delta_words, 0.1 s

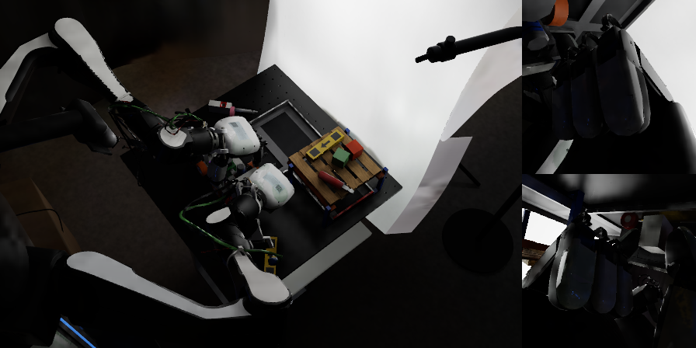R -26 1094 599, -46 61 65, -82 -1 -57, 24, tips 37 96 70, 38 47 74, 23 74 6, 39 72 -7, 54 70 -20. L -56 1075 639, 30 84 -45, 81 3 59, 85, tips 30 -129 77, 33 -18 81, 19 -74 13, 34 -73 -1, 48 -73 -14. Camera 1142, 0 86 51, 100 0 0

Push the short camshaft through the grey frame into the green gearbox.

R right 5 down 3 near 4 tipnear 1 tipright 1 open 14t500502500i500498501 L left 1 down 1 away 1 tipleft 1 open 7r500500500
